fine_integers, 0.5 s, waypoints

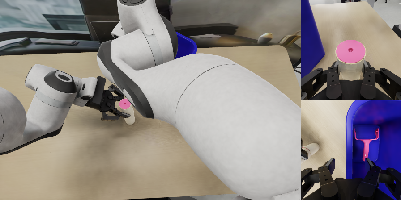R 557 -35 234, 7 -6 -100, 81 -57 9, 60. L 428 43 151, -14 -79 -59, -99 17 0, 40. Camera 174 -38 862, 37 -1 -93, -3 -100 0
55679,-3485,23377,27148,14053,615,5982,42826,4328,15075,14956,-17705,7519,4022

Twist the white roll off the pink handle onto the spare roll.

55730,-3467,23376,27148,14052,616,1602,42805,4351,15040,14944,-17766,7489,8007
